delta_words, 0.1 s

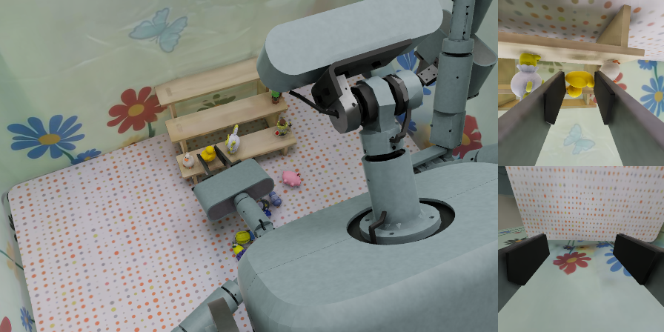R 388 754 626, 3 100 -3, -42 4 91, 88. L -93 917 587, -45 34 83, -87 5 -49, 37. Camera 1004, 0 85 52, 100 0 0

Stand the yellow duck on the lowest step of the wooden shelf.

R tipaway 0 L right 2 down 2 away 8 cw 2 tipleft 2 close 11
